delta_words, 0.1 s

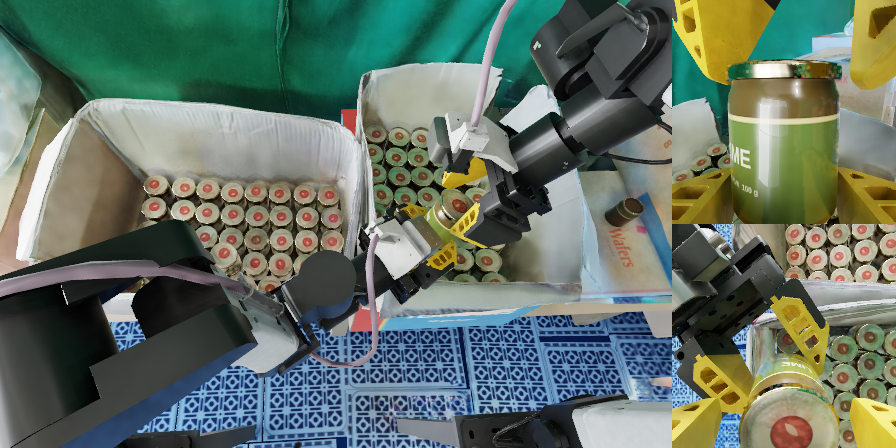R 153 367 217, -52 85 -6, 3 9 100, 64. L 142 429 211, 83 -4 56, 56 6 -83, 48. Camera 888, 3 89 46, 100 -3 0

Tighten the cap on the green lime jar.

R right 11 up 3 away 4 tipaway 2 ccw 7 tipright 13 open 1 L right 0 close 45
